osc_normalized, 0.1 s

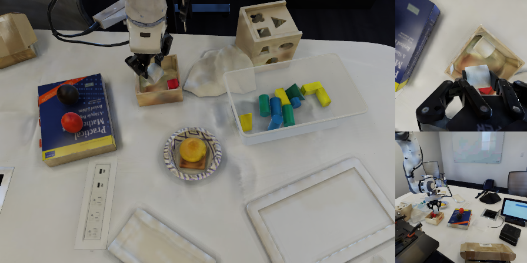R 463 7 105, -6 -10 -99, -72 69 -3, 45. Camera 986 145 749, -46 -1 -89, -1 100 -1

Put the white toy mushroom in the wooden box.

[0.001, 0.000, -0.029, 0.000, 0.000, 0.000, 0.88]
